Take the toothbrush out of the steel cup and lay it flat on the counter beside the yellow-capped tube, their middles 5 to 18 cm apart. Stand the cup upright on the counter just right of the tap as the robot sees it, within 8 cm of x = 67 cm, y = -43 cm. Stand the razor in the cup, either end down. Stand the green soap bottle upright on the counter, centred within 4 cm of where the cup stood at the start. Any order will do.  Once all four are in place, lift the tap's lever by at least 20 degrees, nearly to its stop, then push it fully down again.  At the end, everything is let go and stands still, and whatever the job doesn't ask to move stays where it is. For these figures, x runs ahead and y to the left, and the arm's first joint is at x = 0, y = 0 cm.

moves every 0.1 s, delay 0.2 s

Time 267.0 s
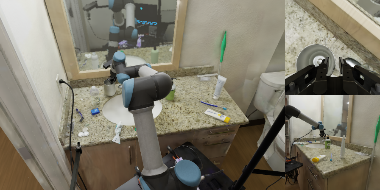C540 R446726553474590534564490576010

R501501500500500500493
R500495500500500500493
R501489500500500500493
R501476500
R500466500
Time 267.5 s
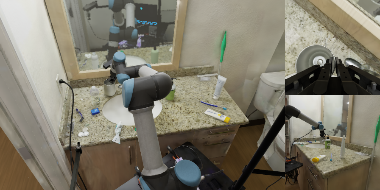C540 R446725553474590534564490576007

R500465501
R500471501
R500482501
R500487501
R500492501
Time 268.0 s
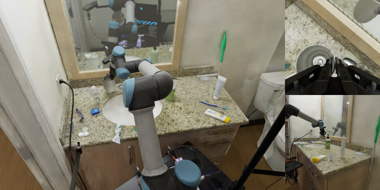C540 R446715553474590534564490576007

R500492501
R500492501
R500492501
R500494501
R500496501
R500498500
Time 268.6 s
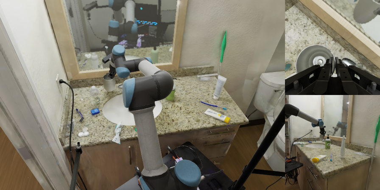C540 R446714553474590534564490576007

hold
hold
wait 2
R504492501500502500493
R508484503
R520467506500506500493
